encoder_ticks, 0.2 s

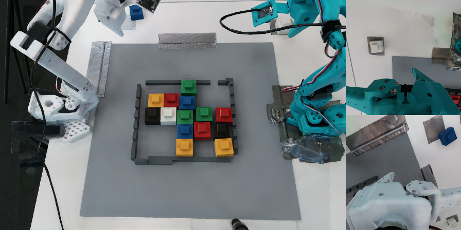R joints -58 -14 4 95 11, -163 -140 106, -8 6 -99, -93 35 10, 102. L joints 86 -12 5 92 -4, -187 192 97, -7 1 -100, 99 8 -7, 105. Camera 247 4 547, -44 -6 -90, -8 100 -3
1388,1884,2088,3132,2171,102,3022,1915,2104,3100,2001,105

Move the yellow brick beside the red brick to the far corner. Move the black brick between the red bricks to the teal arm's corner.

1440,1844,2160,3107,2115,83,2929,1791,2248,3087,1906,82
